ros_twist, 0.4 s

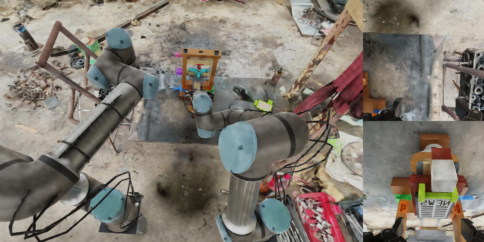R 607 -25 156, 75 0 -66, 0 100 -1, 85. L 488 270 303, 20 0 -98, -3 100 -1, 82. Camera -135 47 1015, 54 1 -84, 6 -100 2

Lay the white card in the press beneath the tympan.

right_twist: {linear: {x: -0.111, y: -0.231, z: -0.034}, angular: {x: -0.07, y: 0.76, z: 0.18}}
right_gripper: {position: 0.084}
left_twist: {linear: {x: 0.000, y: 0.000, z: 0.000}, angular: {x: 0.00, y: 0.00, z: 0.00}}
left_gripper: {position: 0.082}
